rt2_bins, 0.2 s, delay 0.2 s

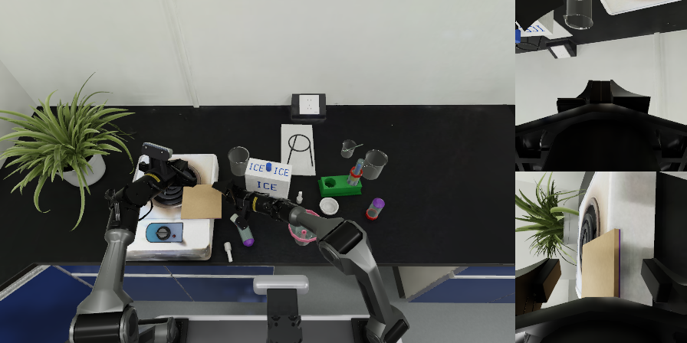R 416 148 112, 43 86 -28, 2 -32 -95, 86. L 398 245 300, 81 -31 -50, 35 94 0, 0. Camera -117 17 998, 57 1 -82, 0 -100 -2

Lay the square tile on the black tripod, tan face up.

0 131 133 127 128 128 128 0 128 128 128 128 128 128 255
